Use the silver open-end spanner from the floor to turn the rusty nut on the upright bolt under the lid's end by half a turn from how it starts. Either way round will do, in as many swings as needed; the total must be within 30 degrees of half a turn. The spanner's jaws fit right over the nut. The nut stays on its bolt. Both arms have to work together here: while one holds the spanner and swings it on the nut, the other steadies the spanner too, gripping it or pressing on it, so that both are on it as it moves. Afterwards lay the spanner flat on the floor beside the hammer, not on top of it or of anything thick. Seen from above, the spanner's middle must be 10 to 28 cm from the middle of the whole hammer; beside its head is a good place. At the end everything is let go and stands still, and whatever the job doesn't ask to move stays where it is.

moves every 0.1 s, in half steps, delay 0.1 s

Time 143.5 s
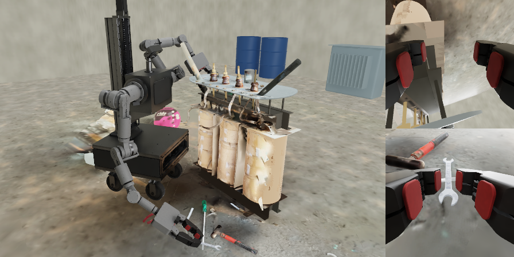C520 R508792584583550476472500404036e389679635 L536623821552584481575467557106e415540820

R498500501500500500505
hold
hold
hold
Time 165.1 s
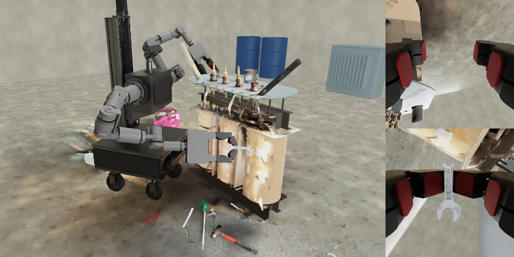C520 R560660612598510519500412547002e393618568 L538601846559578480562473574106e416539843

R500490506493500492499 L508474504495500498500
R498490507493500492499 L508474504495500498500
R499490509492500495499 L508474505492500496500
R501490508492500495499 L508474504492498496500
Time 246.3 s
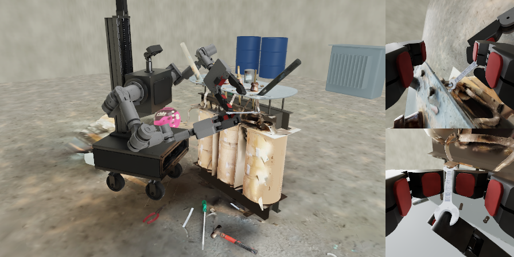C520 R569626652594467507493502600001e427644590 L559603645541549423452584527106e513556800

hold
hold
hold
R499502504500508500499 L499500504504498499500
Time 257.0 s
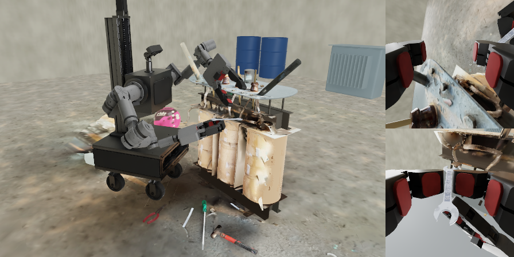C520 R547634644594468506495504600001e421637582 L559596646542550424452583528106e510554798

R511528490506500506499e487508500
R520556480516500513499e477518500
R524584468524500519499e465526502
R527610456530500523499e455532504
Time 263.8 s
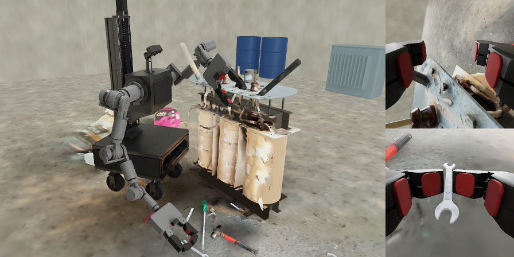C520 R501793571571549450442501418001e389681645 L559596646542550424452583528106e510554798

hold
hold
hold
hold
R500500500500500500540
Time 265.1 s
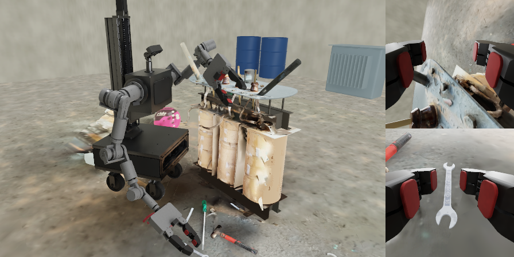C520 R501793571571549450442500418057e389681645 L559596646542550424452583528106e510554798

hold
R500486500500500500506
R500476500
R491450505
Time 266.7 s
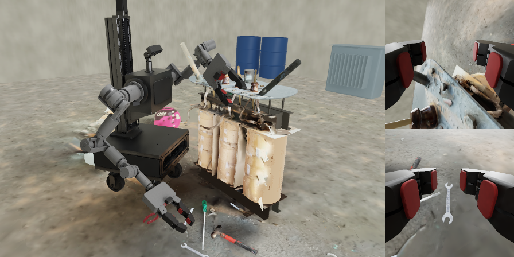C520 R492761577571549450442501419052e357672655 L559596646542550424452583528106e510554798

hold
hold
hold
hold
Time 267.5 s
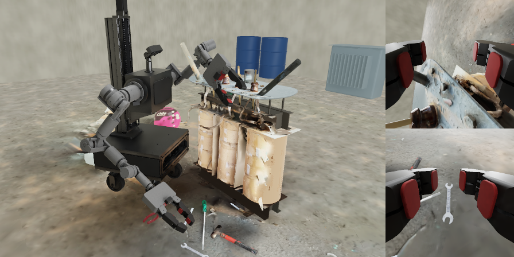C520 R492761577571549450442501419056e357672655 L559596646542550424452583528106e510554798

hold
hold
hold
hold
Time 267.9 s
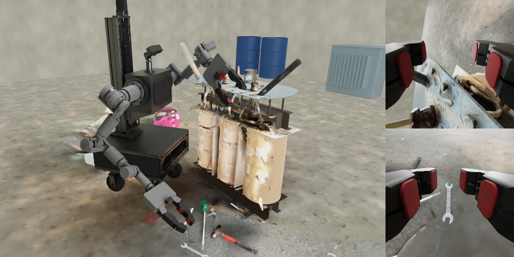C520 R492761577571549450442501419053e357672655 L559596646542550424452583528106e510554798

hold
hold
hold
hold
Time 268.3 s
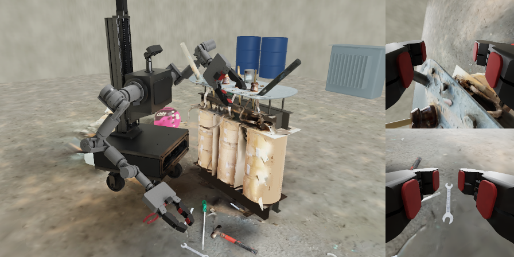C520 R492761577571549450442501419051e357672655 L559596646542550424452583528106e510554798

hold
hold
hold
R501500502500500500505
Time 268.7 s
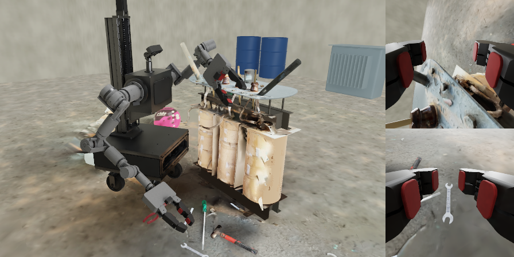C520 R492761577571549450442501419055e357672655 L559596646542550424452583528106e510554798

hold
hold
R500500500501500502506
hold
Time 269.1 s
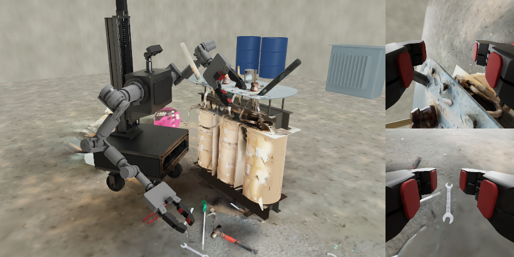C520 R492761577571549450442501419055e357672655 L559596646542550424452583528106e510554798

hold
R500500500500500500507
hold
hold
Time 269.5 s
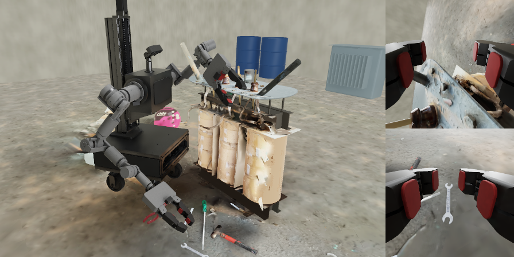C520 R492761577571549450442500419050e357672655 L559596646542550424452583528106e510554798

R500502500500500500507
hold
hold
R500500500500500500508
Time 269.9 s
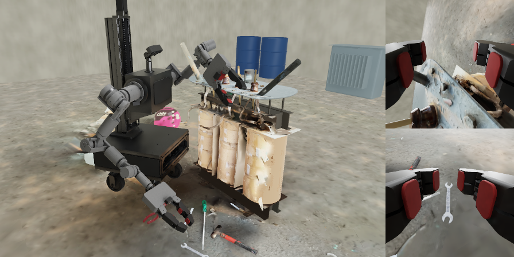C520 R492761577571549450442500419052e357672655 L559596646542550424452583528106e510554798

hold
hold
R500500500500500500508
hold
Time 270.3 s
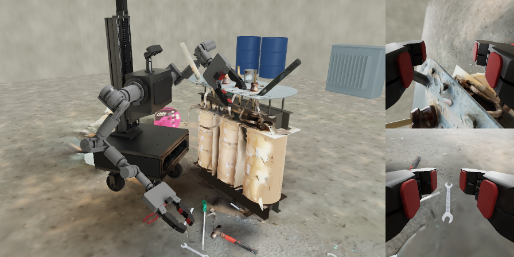C520 R492761577571549450442500419056e357672655 L559596646542550424452583528106e510554798

hold
R500500500500500500508
hold
hold
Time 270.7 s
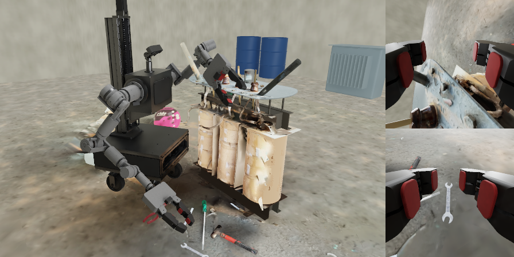C520 R492761577571549450442500419051e357672655 L559596646542550424452583528106e510554798

R500500500500500500507
hold
hold
R500500500500500500507
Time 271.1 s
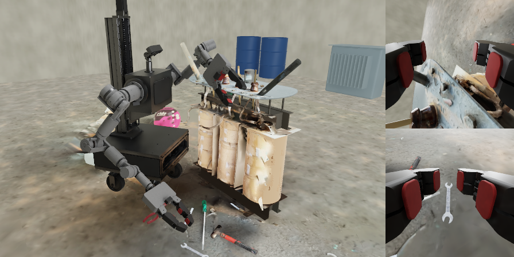C520 R492761577571549450442500419051e357672655 L559596646542550424452583528106e510554798

hold
hold
hold
hold
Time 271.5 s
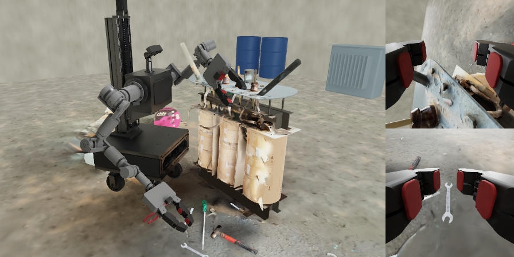C520 R492761577571549450442500419045e357672655 L559596646542550424452583528106e510554798

done
